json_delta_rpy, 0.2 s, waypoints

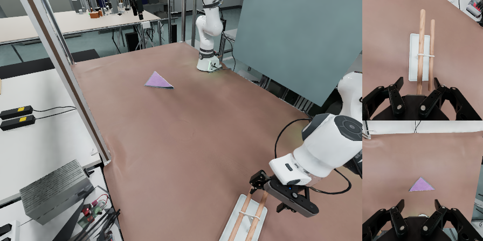R 537 -526 458, -9 -3 -100, 0 -100 3, 88. L 558 548 122, 21 -11 -97, 43 -88 19, 88. Camera 930 623 726, -38 -63 -68, -86 51 0

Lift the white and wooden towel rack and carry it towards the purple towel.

{"left": {"position": {"x": 7.8, "y": -1.2, "z": -1.0}, "rotation": {"roll": -0.1, "pitch": -0.4, "yaw": -1.9}, "grip": 0.54}}
